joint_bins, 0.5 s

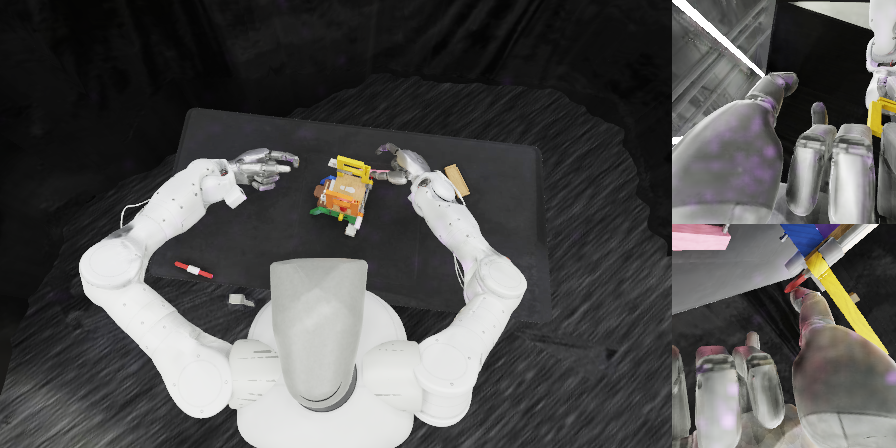R joints 55 -37 15 61 -72 -9 9, 595 -138 122, 21 75 -63, -97 23 -4, 57, tips -53 -63 201, -50 -132 202, -24 -78 98, -3 -82 92, 18 -87 80. L joints 102 -51 -36 82 18 37 2, 485 100 333, -30 -92 24, 60 -37 -71, 30, tips -45 73 197, -45 111 197, -25 75 101, -5 78 96, 15 80 86. Camera 42 -27 1288, 30 1 -96, 2 -100 -1

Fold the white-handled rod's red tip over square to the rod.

127 133 128 119 128 128 133 159 128 128 128 128 128 128 128 128 128 128 128 128 128 128 128 128 128 128 128 128 128 128 87 128 128 128 128 128 128 128 128 128 128 128 128 128 128 128
